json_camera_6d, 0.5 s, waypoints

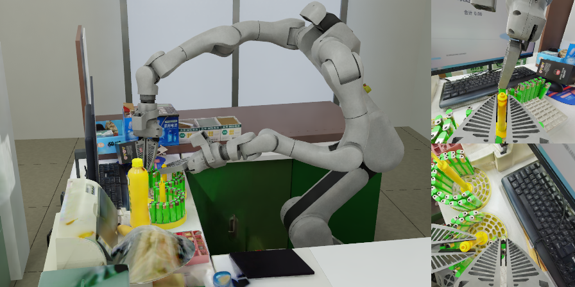R -254 89 1891, -3 99 13, -96 -7 26, 9. L -187 95 1873, -89 26 37, 28 -33 90, 19. Camera 839, 0 -94 -34
{"right": {"position": [-0.254, 0.089, 1.891], "rotation": [-0.268, 0.120, -0.956, -0.963, -0.069, 0.262], "gripper": 0.009}, "left": {"position": [-0.187, 0.095, 1.873], "rotation": [-0.357, -0.908, -0.220, 0.278, -0.328, 0.903], "gripper": 0.019}}

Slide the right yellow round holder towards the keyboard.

{"right": {"position": [-0.254, 0.093, 1.893], "rotation": [-0.268, 0.121, -0.956, -0.963, -0.072, 0.261], "gripper": 0.000}, "left": {"position": [-0.187, 0.095, 1.873], "rotation": [-0.357, -0.908, -0.219, 0.278, -0.327, 0.903], "gripper": 0.013}}
